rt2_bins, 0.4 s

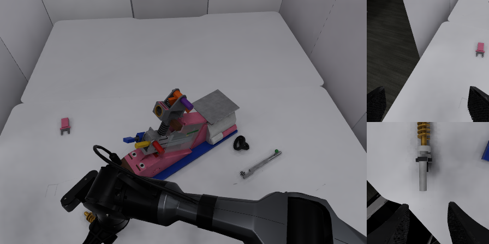R 196 170 128, 10 19 -98, 78 -63 -4, 38. L 244 429 310, 67 42 -61, 44 -89 -12, 79. Camera 7 37 688, 63 -5 -77, -8 -100 0

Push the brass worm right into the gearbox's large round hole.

0 126 130 113 125 127 128 157 111 119 125 117 132 131 52
